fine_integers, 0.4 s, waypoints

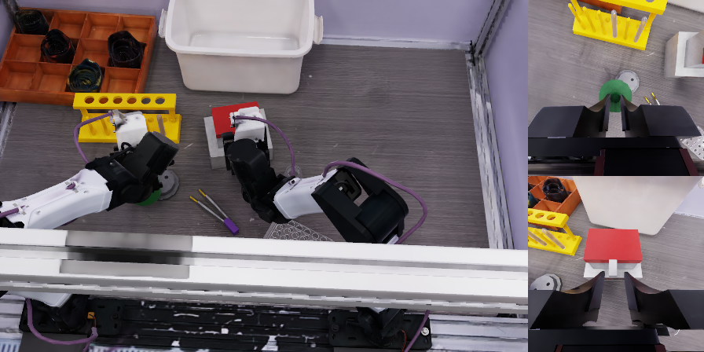R 370 -14 97, 93 21 -30, 23 -97 1, 39. L 273 192 113, 71 22 -67, 28 -96 -1, 19. Camera -391 -88 1284, 50 2 -87, 5 -100 0
37039,-1449,9746,-24187,-2932,-17793,3908,27254,19244,11318,-27375,-3825,-12052,1887

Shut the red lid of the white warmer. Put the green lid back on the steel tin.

37645,-883,10629,-23707,-2705,-18322,3964,27252,19240,11316,-27378,-3824,-12050,0
